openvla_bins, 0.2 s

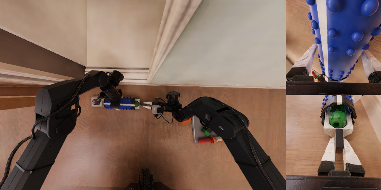R 18 62 565, -94 -9 34, 5 -99 -11, 13. L -144 50 557, 11 47 88, 3 -88 47, 77. Camera 605, 0 3 -100

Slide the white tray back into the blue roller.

113 128 127 128 128 128 0 128 129 128 127 128 128 93
